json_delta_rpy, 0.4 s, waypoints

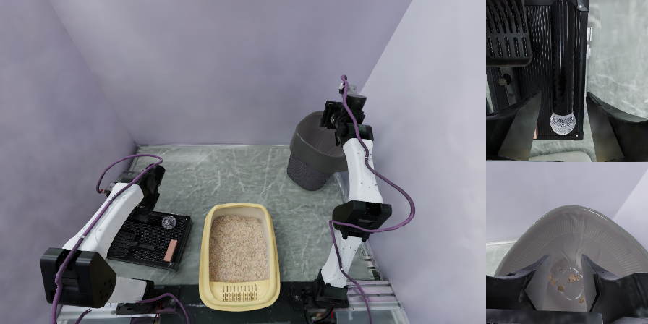R 586 -389 356, 93 -13 -34, -13 -99 0, 43. L 274 346 158, 11 57 -82, 98 -18 0, 61. Camera -50 -2 858, 63 -4 -78, -3 -100 3

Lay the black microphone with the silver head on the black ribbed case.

{"right": {"position": {"x": 0.1, "y": -0.1, "z": -0.2}, "grip": 0.49}, "left": {"position": {"x": -8.0, "y": -0.6, "z": 22.9}, "rotation": {"roll": -0.5, "pitch": 1.1, "yaw": -0.1}}}
